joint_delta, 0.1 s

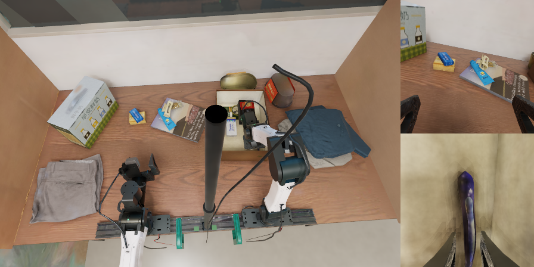R joints 8 106 56 -30 22 6, 339 -274 28, 20 -36 -91, -6 -93 36, 24. L joints -3 2 0 -7 -3 -12, 239 250 173, 99 1 -16, 4 -98 19, 94. Camera -104 18 1007, 47 -2 -88, -6 -100 -2

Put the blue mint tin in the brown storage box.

R500500499502500500499
